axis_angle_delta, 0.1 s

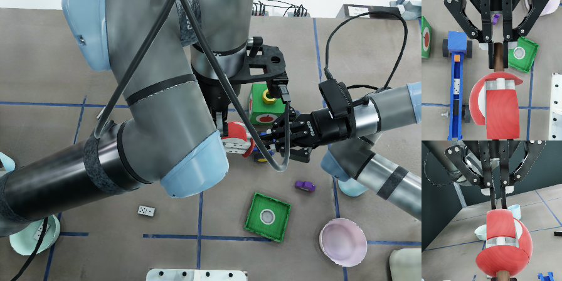R 396 -135 255, -19 93 -31, 96 10 -27, 16. L 399 -33 319, -18 -1 -98, -98 -9 18, 11. Camera 195 -22 807, 35 0 -94, 2 -100 1

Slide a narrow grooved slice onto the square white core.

right position: 0.0 0.0 0.0; rotation: 0.24 0.16 0.96 0.1; gripper: 0.0
left position: -0.1 -0.6 -0.1; rotation: -0.54 -0.21 -0.81 0.1; gripper: 1.0
